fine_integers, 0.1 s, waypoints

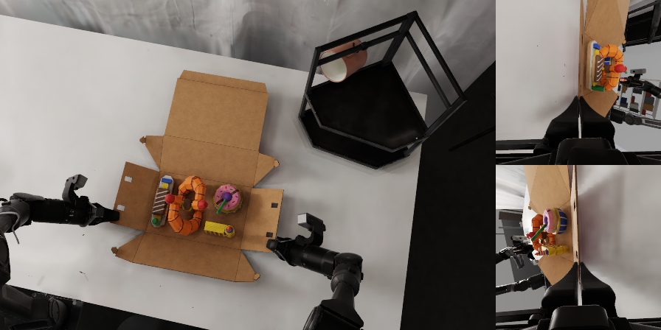R 278 -194 50, 15 76 -63, 2 -64 -77, 5. L 264 215 51, 20 -75 -63, 3 -63 77, 4. Camera 122 -165 1272, 27 6 -96, 21 -98 0
27766,-19401,5036,-22593,584,-1860,496,26423,21526,5051,22500,1450,2072,418

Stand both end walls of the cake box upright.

27660,-18916,6030,-22649,601,-1793,0,26526,21059,6016,22580,1248,2061,0
